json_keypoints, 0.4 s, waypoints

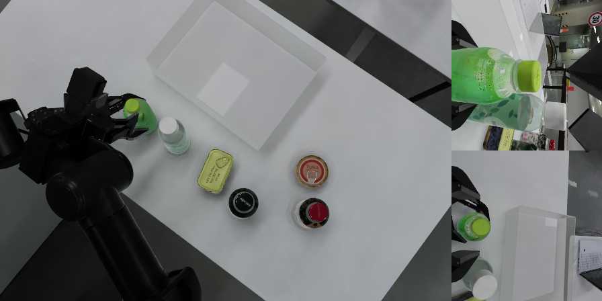R 465 103 203, 64 5 -77, 8 -100 0, 67. L 495 98 67, 68 -69 -26, -71 -70 0, 61. Camera 409 -205 1027, 14 11 -98, 61 -80 0
{"right": {"points": [388.3, 96.9, 295.2, 461.4, 146.5, 203.0, 468.1, 59.3, 202.9]}, "left": {"points": [413.7, 181.2, 98.4, 465.9, 70.1, 67.1, 523.9, 126.9, 67.3]}}

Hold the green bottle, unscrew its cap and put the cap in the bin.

{"right": {"points": [393.8, 96.9, 289.2, 467.1, 145.6, 197.0, 473.5, 59.9, 196.9]}, "left": {"points": [413.8, 181.5, 98.5, 480.6, 84.7, 67.2, 509.4, 112.9, 67.3]}}
